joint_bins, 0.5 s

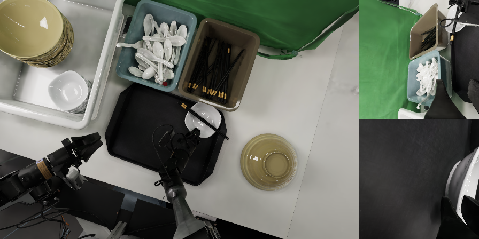R joints 45 102 -40 -86 39 55, 333 -159 32, 68 -20 -70, 66 -24 71, 20. L joints -41 43 -32 9 14 60, 218 113 257, 70 -60 -38, -47 1 -88, 34. Camera 301 -111 966, 7 2 -100, 30 -95 0

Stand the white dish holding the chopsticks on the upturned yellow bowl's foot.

128 129 127 129 128 128 11 128 128 128 128 128 128 89
